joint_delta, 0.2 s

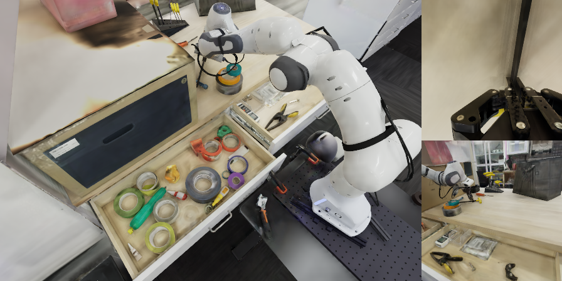R joints -3 60 -5 -61 6 143 42, 863 -92 19, 37 -4 -93, 73 62 27, 10. Camera 72 540 800, 41 -35 -84, -65 -76 0

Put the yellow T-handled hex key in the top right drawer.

R499442498458499486495491
